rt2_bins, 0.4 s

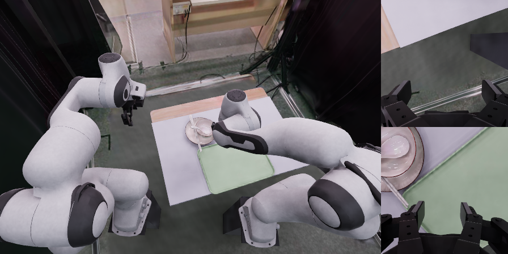R 308 -116 205, 1 -2 -100, -31 -95 1, 45. L 319 312 318, -4 -2 -100, -100 -2 4, 85. Camera -183 33 1122, 50 2 -86, 7 -100 2

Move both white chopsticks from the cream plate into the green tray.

0 125 163 107 128 126 184 120 128 128 128 128 128 128 0
